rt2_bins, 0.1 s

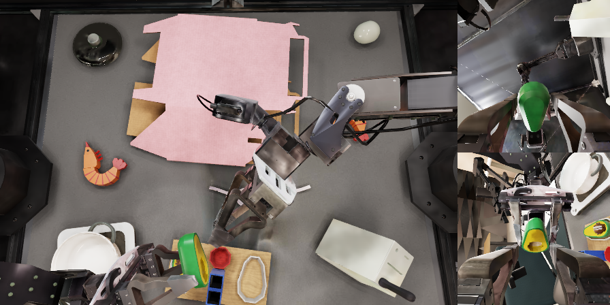R -100 9 269, -61 69 -39, 44 -11 -89, 36. L -151 45 236, 15 -97 19, 44 -10 -89, 43. Camera -107 -8 698, 24 1 -97, -1 -100 -1

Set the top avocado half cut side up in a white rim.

0 128 128 128 128 128 128 79 127 128 126 128 128 128 255
